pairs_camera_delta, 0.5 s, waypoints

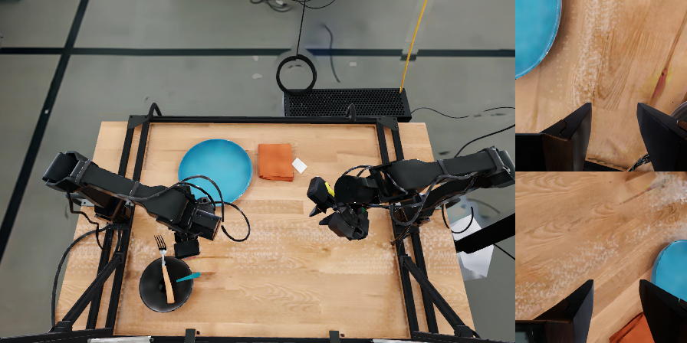R 155 119 817, -59 43 69, -74 -62 -25, 32. L -199 150 895, -5 29 96, 20 94 -27, 31. Camera 1029, 0 -41 -91

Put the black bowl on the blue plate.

R: position x=+0 y=+0 z=-1 rotation rx=+0.0 ry=-0.1 rz=-0.1 grip=-1 | L: position x=-2 y=+6 z=-10 rotation rx=-1.1 ry=-0.5 rz=-1.0 grip=+1
